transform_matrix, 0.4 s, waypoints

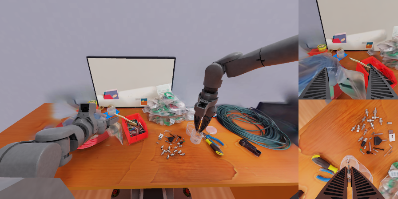R 256 -263 92, -1 -1 -100, 64 77 -1, 11. L 252 247 171, 88 -1 -48, 0 -100 1, 119. Base. Camera -240 24 575, 86 -1 -50, -1 -100 1
right matrix: -0.768 0.641 -0.006 0.256 0.641 0.767 -0.005 -0.263 0.001 -0.008 -1.000 0.092; gripper: 0.011
left matrix: 0.476 -0.004 0.879 0.252 0.007 -1.000 -0.009 0.247 0.879 0.010 -0.476 0.171; gripper: 0.119
base: 0.000 0.000 0.000

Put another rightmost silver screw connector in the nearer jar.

right matrix: -0.766 0.643 -0.003 0.259 0.643 0.766 -0.001 -0.261 0.002 -0.002 -1.000 0.093; gripper: 0.006
left matrix: 0.476 -0.004 0.879 0.253 0.007 -1.000 -0.009 0.247 0.879 0.010 -0.476 0.171
